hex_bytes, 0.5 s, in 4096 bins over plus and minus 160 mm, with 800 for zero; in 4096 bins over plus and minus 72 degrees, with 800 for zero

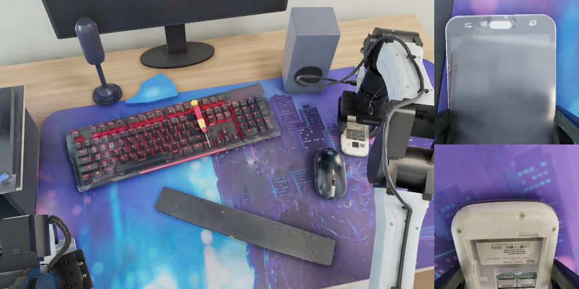R 313 735 545, -1 100 -3, 98 0 -19, 62. L -283 730 213, -15 92 35, 92 0 38, 77. Camera 751, 0 82 57, 100 0 0

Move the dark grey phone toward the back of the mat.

7FF7F97FC8007FC8017098037FE8057FC7FF8054A8
